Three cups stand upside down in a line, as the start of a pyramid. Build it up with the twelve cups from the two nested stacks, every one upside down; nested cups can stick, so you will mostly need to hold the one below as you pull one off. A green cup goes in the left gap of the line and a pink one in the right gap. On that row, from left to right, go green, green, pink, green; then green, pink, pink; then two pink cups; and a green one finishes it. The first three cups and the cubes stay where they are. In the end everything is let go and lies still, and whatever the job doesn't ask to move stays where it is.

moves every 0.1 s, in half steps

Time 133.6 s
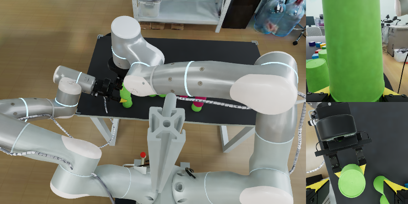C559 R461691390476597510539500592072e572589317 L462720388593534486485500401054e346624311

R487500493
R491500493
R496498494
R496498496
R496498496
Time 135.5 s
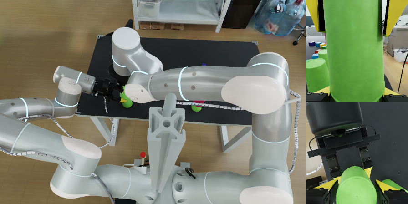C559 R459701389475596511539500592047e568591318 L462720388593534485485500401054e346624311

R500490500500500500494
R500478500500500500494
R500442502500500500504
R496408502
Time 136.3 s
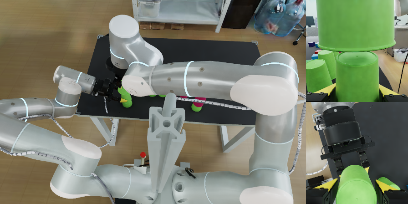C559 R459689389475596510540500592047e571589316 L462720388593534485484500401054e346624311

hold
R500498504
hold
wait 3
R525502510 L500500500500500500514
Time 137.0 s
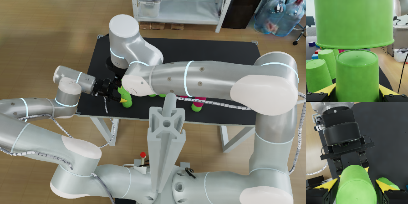C559 R459689389475596510539500592047e572589316 L462720388593534486485500401056e346624311

R550502521500500498500 L500500500500500500507
R570504529500502496500 L500500500500500500526
R574506533500502496500 L502498500500500500522
R568508529 L502500500500500500513
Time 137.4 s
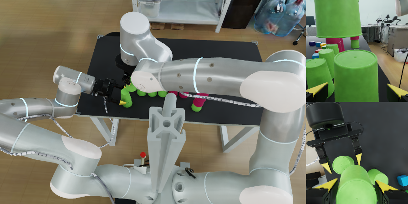C559 R471690394477597510539500592047e578588317 L461720388593534486485500401083e346625311

R570512529500502496500 L502512498
R572512529 L502526498500502502500
R568512527500500496500 L500530498500500504500
R570512527 L498540502500500504500
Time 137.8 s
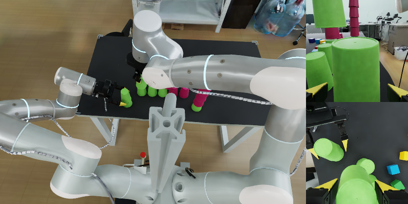C559 R483692399480597510538498592047e585587318 L461725388592536486485500401084e345628313

R570514529500502496500 L500550498500502506500
R568514527 L502552500
R566520525 L504530500
R560522522500502498500 L504512500
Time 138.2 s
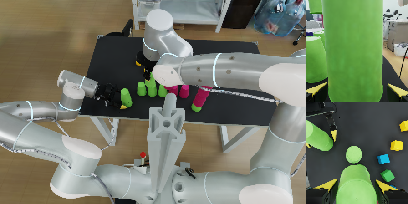C559 R494694404481598510539498592047e591587319 L461732388591538485484500401084e344633316

R556524520500502496500
R541518515
R527520510
R516522505
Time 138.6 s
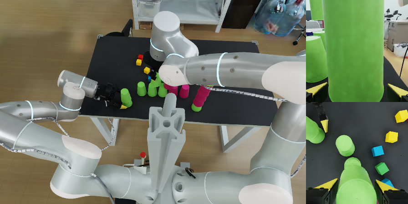C559 R502699407483598511539497592047e594587320 L461733388591538485484500401084e344633316

R512524501
R508522501
R506518502
R506516500
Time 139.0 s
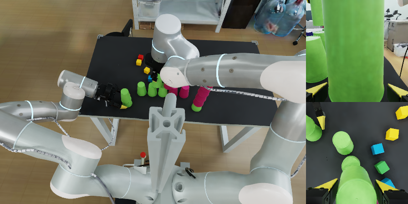C559 R503702408483598511540497592047e594588321 L461733388591538485484500401084e344633316

R506516500
R506516500
R506516500
R504512500
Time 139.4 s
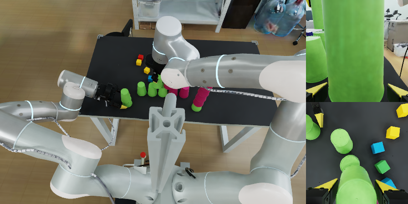C559 R504704408483598510540497592047e593588322 L461733388591538485484500401084e344633316

R502508500
hold
hold
hold
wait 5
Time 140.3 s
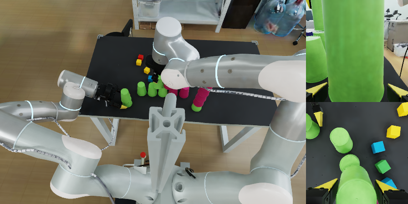C559 R504705408483598510539497592047e593588322 L461733388591538485484500401084e344633316

R500500500500500498518 L500498500500498502486
R500498500500500498518 L500498500500498502486
R498472500500500500511 L502498496500500500469
R498446500 L502498498500500500476
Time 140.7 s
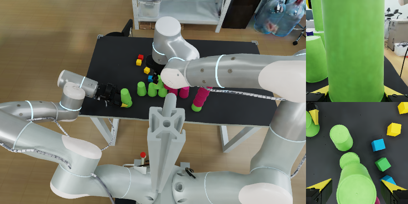C559 R506704408485598509539497592064e593588321 L461733388591539486485500401057e344633316

R486428501500500500500 L502498500500500500487
R478426498 L500500500500500500493
R449452488500498498508 L500500500500500500493
R432478475498498494508 L500500500500500500493
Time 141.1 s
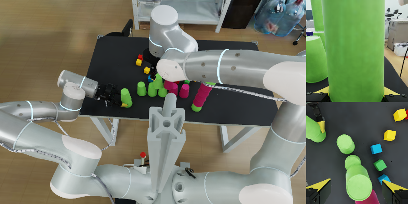C559 R501694406486599508540498592069e592587319 L461733388591539486485500401054e344633316

R436496474498498494505
R434506473498498494500
R434512473496500494500
R434514473498498494500
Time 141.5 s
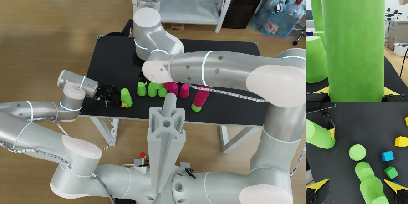C559 R490695402491599506540499592072e582589320 L461733388591539486485500401054e344633316

R430516471498498494500
R428518469495498492500
R432516471498498494500
R430516471498498494500
